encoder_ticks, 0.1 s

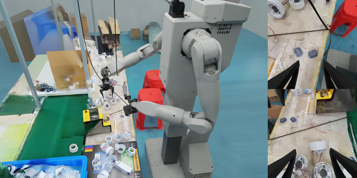R joints -18 -46 37 78 -9 5 71, 512 -234 94, -7 74 -66, 100 8 -2, 71. L joints -11 14 -30 -106 -35 34 56, 359 -62 68, 16 -60 -78, -97 -26 0, 49. Torso joints -205. Base. Camera 459 1026 1024, -11 -82 -56, -99 13 0
1847,1526,2465,2936,1947,2109,2852,71,1925,2202,1708,846,1652,2439,2685,49,-205,0,0,2048

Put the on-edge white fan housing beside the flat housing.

1847,1526,2465,2936,1947,2109,2852,72,1930,2199,1704,848,1643,2437,2695,48,-205,0,0,2048
